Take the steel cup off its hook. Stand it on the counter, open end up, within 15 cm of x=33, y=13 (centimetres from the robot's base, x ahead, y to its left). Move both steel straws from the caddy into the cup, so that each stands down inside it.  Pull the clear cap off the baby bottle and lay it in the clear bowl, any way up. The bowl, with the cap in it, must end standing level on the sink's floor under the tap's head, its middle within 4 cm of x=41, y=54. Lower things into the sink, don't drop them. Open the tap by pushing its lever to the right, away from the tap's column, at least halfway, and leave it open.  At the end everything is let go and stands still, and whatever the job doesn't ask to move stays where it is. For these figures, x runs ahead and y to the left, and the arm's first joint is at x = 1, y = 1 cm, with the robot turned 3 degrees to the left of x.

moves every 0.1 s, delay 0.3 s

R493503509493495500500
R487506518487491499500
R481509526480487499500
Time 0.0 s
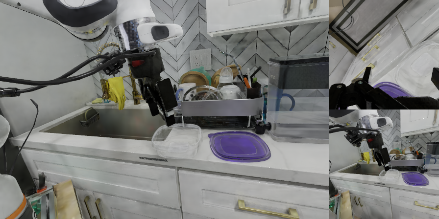C520 R494549343515599502459505591089e370462309

R477510529477486499500
R476510529476486499500
R477509527476487499500
R478509526476487499500
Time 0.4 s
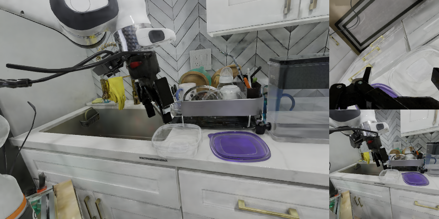C520 R491550348516598492450516585089e370461311

R479508525476487499500
R480508526476487499500
R481507526476487499500
R482505528476487499495
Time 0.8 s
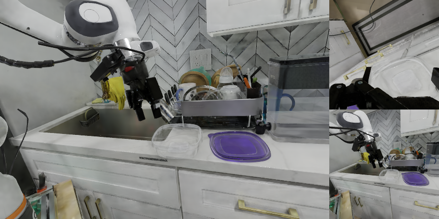C520 R482555359521593470437536568089e372461315

R484504529476487499495
R484504531476487498500
R485504532476487498500
R485505533476487498500
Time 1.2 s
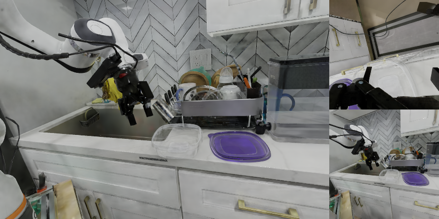C520 R476558366527585455429549550085e375460320

R485505533476487498500
R484505534476487498500
R484505535476487498500
R484506536477487498500
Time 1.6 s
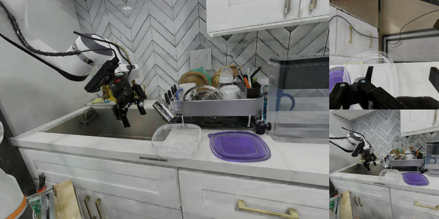C520 R469561375537571440423560522083e383459328

R484506537477487498500
R484507537477487498500
R484507538477487498500
R483508539477487497500
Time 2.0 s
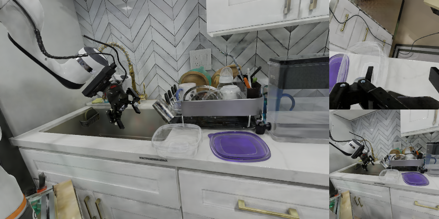C520 R463563383547557432422562499083e391459337

R483508539477487497500
R483509539477487497495
R484509539477487497495
R489508538476488497500
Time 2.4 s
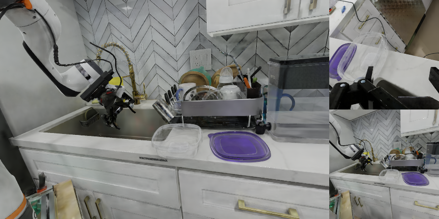C520 R458565392558540429425560472083e402463349

R493506537476489497500
R501504536476491496500
R508503534476492495500
R517502532475493494500
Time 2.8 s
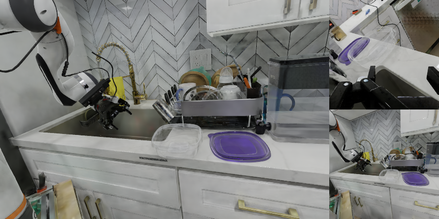C520 R452568403571521433433551446078e410473365

R522501530475494493500
R530500528475495491500
R535498527476496489500
R540497524477497488500
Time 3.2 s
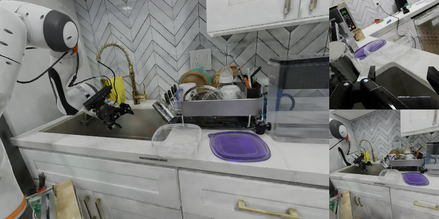C520 R455569410577504437441541430078e413482375

R541495521479499488500
R535495518483500490500
R529493515486501491495
R523492513489501492495
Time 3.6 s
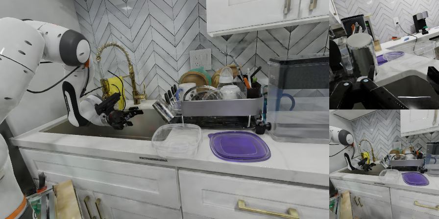C520 R466570416581483444449528419078e416492383

R519491512491500493500
R515491511492500493500
R512491510494501494500
R510492509494501495500
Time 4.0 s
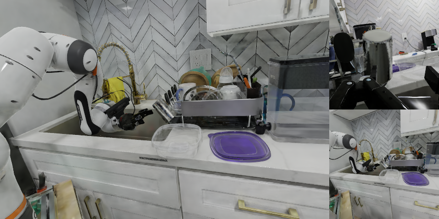C520 R477571419579469448452520415073e419499387

R509492509495501495500
R508492509495501495500
R508492508495501495500
R507493508496501495500
